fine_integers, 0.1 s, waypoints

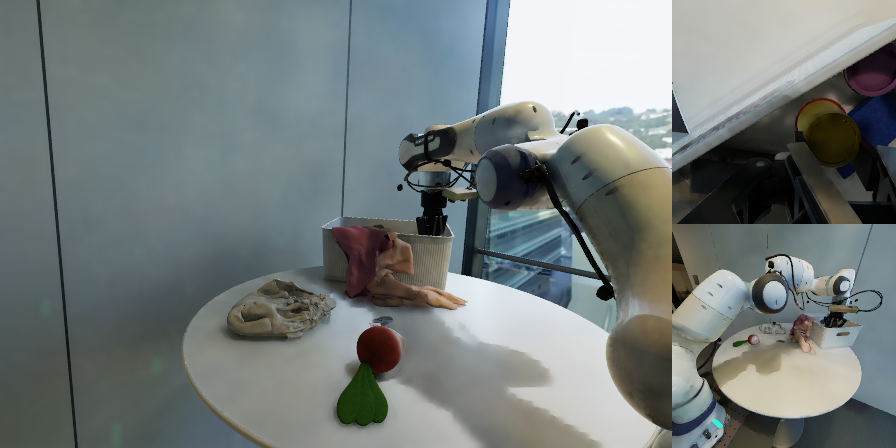R 623 -441 116, 0 -1 -100, -3 100 -1, 36. Camera 32 486 331, 73 -66 -15, -67 -74 4
62299,-44105,11617,446,-31408,222,3585

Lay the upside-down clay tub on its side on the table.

60067,-42101,19617,2362,-32837,-891,0
